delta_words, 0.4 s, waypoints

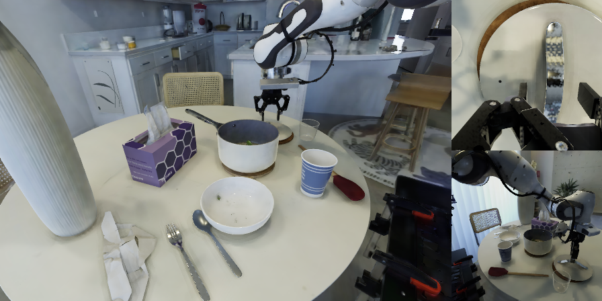R 180 362 888, 2 100 -2, -100 2 1, 56. Camera 435, -1 50 87, 100 2 0

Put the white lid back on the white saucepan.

R left 4 down 29 away 4 tipaway 1 tipleft 1 close 1
